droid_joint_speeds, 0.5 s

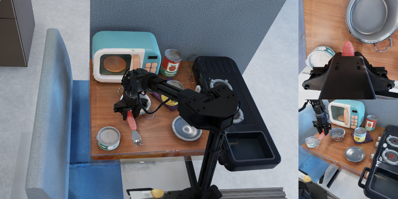R joints 25 11 18 2 58 11, 287 137 71, 0 0 -100, 23 -97 0, 21. Camera -210 242 743, 63 -19 -76, -10 -98 17

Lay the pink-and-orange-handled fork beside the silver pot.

[0.02, 0.26, 0.04, 0.04, -0.25, 0.29, 1.00]
